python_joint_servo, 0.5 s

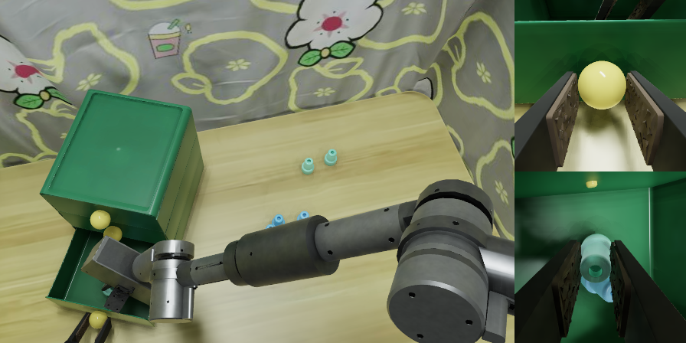R joints 12 132 -42 -35 -41 -17 112, 390 272 49, 16 49 -86, 50 71 50, 18. L joints 123 101 -65 -101 3 -2 -3, 330 311 42, 81 -40 -43, -44 -90 1, 31. Camera 132 64 897, 45 -10 -89, -22 -98 0
right.servo_j([0.206, 2.306, -0.729, -0.612, -0.715, -0.305, 1.959])
right.gripper.move(0.018)
left.servo_j([2.145, 1.770, -1.142, -1.764, 0.053, -0.036, -0.050])
left.gripper.move(0.031)

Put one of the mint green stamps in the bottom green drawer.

right.servo_j([0.204, 2.300, -0.716, -0.611, -0.715, -0.310, 1.936])
right.gripper.move(0.031)
left.gripper.move(0.020)
